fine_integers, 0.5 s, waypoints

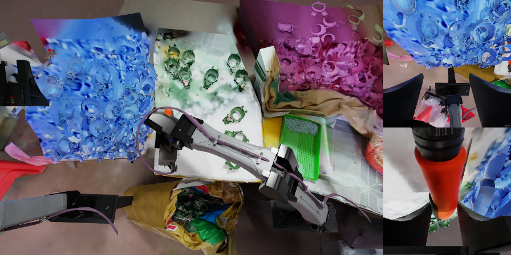R 301 115 72, 23 33 -91, -3 94 34, 46. L 276 448 311, 44 1 -90, 2 -100 0, 87. Camera 74 11 705, 34 1 -94, 3 -100 0
30126,11472,7242,71,28655,5015,4608,27587,44765,31108,-30546,-384,-7119,8700

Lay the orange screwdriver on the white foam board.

29732,11685,5981,14,28935,5062,2025,27604,44752,31134,-30548,-385,-7146,8700
